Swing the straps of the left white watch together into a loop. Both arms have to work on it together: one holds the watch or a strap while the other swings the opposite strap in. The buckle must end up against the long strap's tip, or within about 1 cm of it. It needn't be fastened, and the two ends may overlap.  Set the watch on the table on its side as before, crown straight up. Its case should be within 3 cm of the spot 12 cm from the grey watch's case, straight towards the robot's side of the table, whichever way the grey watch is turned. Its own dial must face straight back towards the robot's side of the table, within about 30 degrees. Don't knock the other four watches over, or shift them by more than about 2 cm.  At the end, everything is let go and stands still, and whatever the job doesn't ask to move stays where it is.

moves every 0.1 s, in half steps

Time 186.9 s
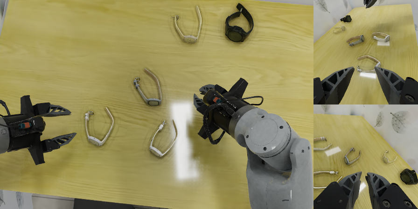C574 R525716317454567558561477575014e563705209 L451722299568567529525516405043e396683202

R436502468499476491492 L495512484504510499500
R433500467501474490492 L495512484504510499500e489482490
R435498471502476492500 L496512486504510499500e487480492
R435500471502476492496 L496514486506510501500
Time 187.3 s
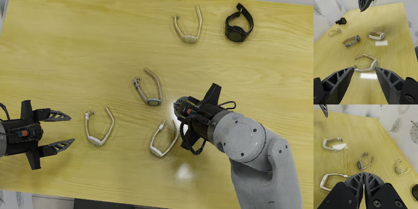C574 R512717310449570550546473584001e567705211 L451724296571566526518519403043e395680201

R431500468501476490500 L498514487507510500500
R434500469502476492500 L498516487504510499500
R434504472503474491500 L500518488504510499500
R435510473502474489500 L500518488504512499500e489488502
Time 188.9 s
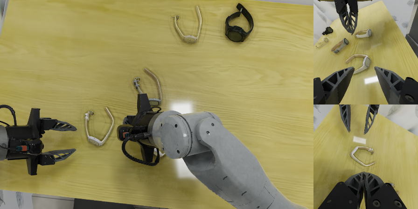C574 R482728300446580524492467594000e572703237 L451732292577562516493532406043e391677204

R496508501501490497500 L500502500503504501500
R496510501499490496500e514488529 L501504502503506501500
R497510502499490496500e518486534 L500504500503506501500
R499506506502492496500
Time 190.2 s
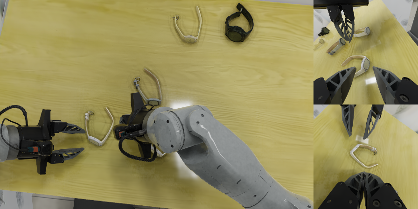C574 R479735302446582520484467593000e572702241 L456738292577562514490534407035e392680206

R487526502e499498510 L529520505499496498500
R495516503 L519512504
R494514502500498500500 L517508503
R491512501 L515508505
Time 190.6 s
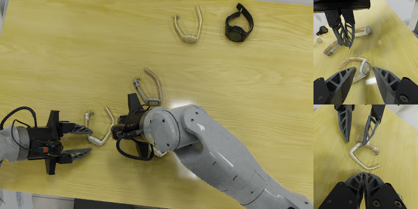C574 R478738303446582520483467593000e572702242 L460741293577562515491534406035e394683207

R490510499 L513508506
R491508501 L511508505502496499500
R493508500 L509506503
R496504501 L509504499
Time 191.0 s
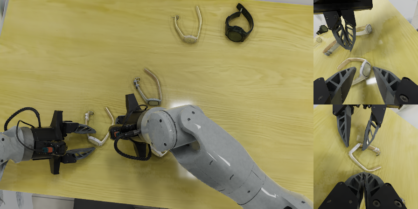C574 R476740303446582519483467593000e570702242 L462743293577562516492534406035e395684207

R496504501500498500500 L510502501
R494506502 L511504502
R491506501 L511504505
R493502500 L507502503
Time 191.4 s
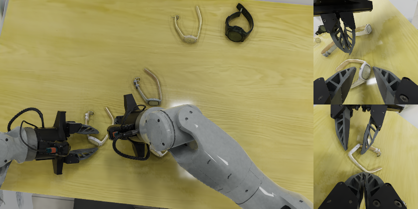C574 R475741303446582519482467593000e570703243 L463744293577562516492534406035e396685207

L504500502499500498465
L503500501499500498466
L501498502500498500479
L501498502500498500494
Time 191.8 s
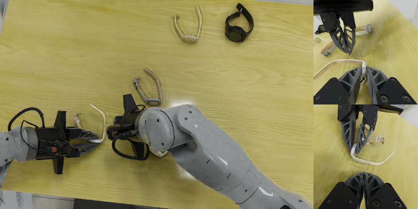C574 R475741303446582519482467593000e570703243 L463744293577562516492534406008e396685208

L503498501502500499494
L503498501502500499494
hold
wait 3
R486500500
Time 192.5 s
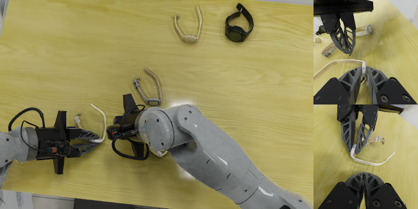C574 R475741303446582519482467593000e569703243 L464744294577562516492534406008e396685207

R471502500
R465500497
R470500498
R476500499500498500500
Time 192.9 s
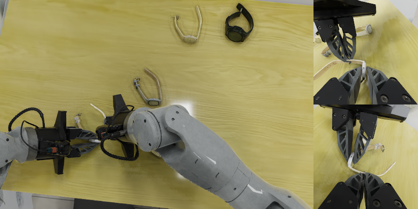C574 R469741303446582518482467593000e565703245 L464744294577562516492534406008e396685207

R484500501
R488500500
R488500500
R487500499
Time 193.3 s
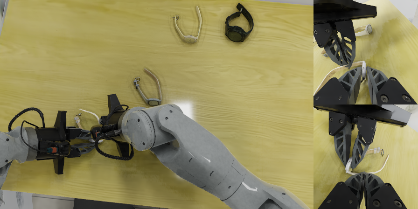C574 R466741303446582518481467592000e563704246 L464743294577562516492534406008e396685207

R487500499
R493500500
R493500500
R490500499
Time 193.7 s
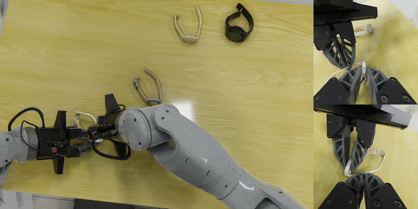C574 R465741303446582518481467593000e561704246 L463744294577562517492535406008e396685207

R492500498
R493498497
R495498496
R496498498
R496498498
R495498496
R495498496
R496498498
R513494501
R529490505
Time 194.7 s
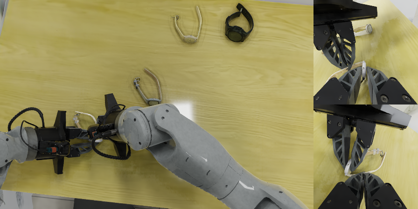C574 R466740303446582518481467592000e562703247 L463743294577562517492535406008e396685207

R545472499 L512486500494498499494
R549458491500502500500 L519472500493496500494
R555454493501504502500 L529470497490494499494
R562458493500506500500 L536476496486490500494
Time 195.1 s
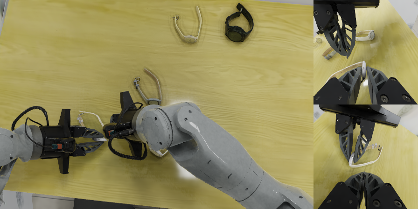C574 R474734302446582519482467592000e569702245 L467740293577562516496529404008e396685208

R563464494 L539480494484490498494
R565470498500504500500 L542486494483490497494
R572478503500506500500e566472483 L544496495482488498494
R573484502e567468482 L546500494484490498494
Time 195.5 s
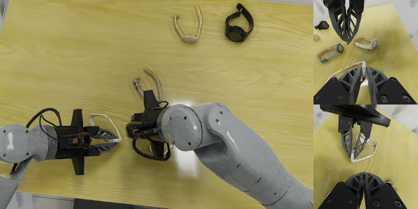C574 R489727301446582520485468593000e581697242 L477737292576563514506515401008e399689209

R577488507502506499500 L544506495484490498494
R576490510502506499500 L541510497483490499494
R575494508500506500500 L541512497484490498494
R569494507 L539514501484488498494
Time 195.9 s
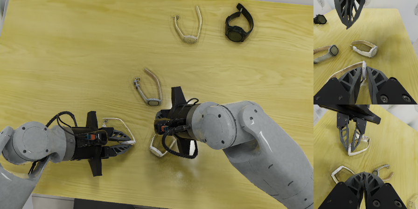C574 R502725303447582522488467594000e590693237 L484739291576564513513505401008e403692210

R563496504500506500500e545468473 L532516501483488499494
R551496505500506500500e537468480 L524514501486490500494
R535498503 L514510503490494499494
R526498502501502497500 L511508502493496500494
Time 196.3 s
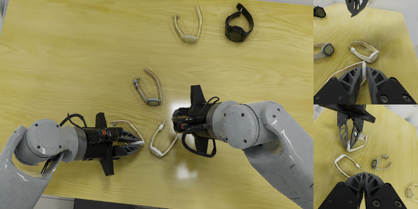C574 R511724304448582523491467594000e597688233 L490741291575565512520494402008e407696212

R524498501502504499500 L511508502493494500494
R523496502 L512506500493494500494
R519498500 L507506500493496500494
R517498501500502500500 L506506501496496501494
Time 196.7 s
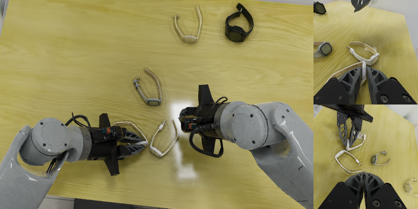C574 R516724304448582525492466594000e599686230 L492742291575565511524489403008e409697212

R512500500 L504504502
R509498499 L503504501
R510498501500502500500 L503504501
R511498502 L504504502
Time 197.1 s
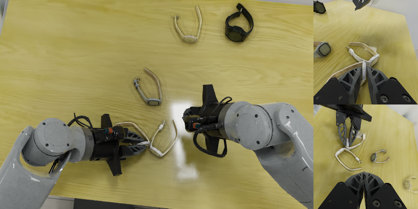C574 R518724304449582526493467594000e600685229 L493743291575565511524489404008e410698212

R510498501 L504504502
R507498500 L503504501
R504500499
hold
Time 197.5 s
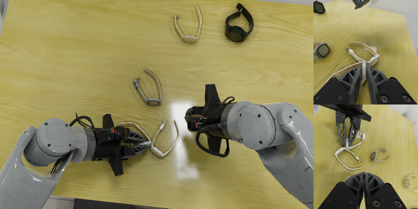C574 R519723304449582526494467594000e601684228 L494743291575565511524489404008e410698212

L497502502
L497502502
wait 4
L500500500498500501519
L500500500498500501519
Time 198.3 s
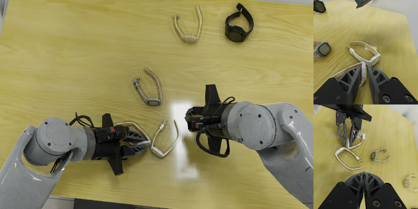C574 R519723304449582526494467594000e601684228 L494743291575565511525488404017e410698213

L502500499499502498514
hold
hold
hold
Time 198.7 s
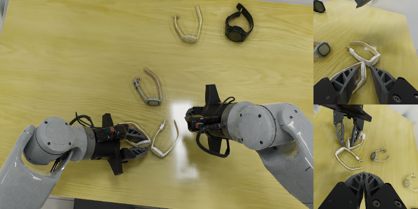C574 R519723304449582526494467594000e601684228 L494743291575565511524488404025e410698213

hold
L493484497
L485470495
L458452491
L438440486
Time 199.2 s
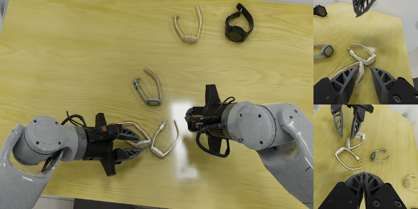C574 R519723304449582526494467594000e601684228 L489736289576564510523487404025e407695211

L432434487
L436434487
L460462493
L484490498
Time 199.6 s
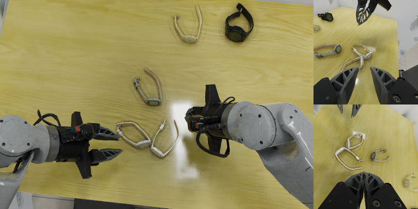C574 R519723304449582526494467594000e601684228 L479726287575565510524488404025e401690207

hold
hold
hold
hold
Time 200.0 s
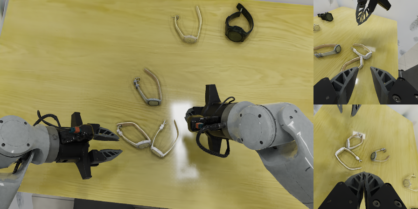C574 R519723304449582526494467594000e601684228 L479726287575565510524488404025e401690207

hold
hold
hold
hold
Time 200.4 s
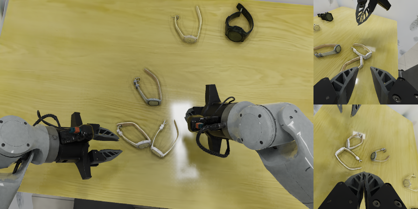C574 R519723304449582526494467594000e601684228 L479726287575565510524488404025e401690207

hold
hold
hold
hold
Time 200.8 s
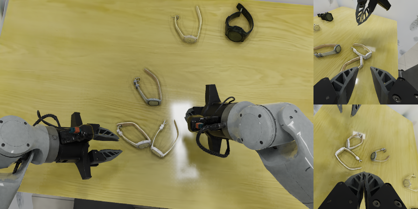C574 R519723304449582526494467594000e601684228 L479726287575565510524488404025e401690207

done
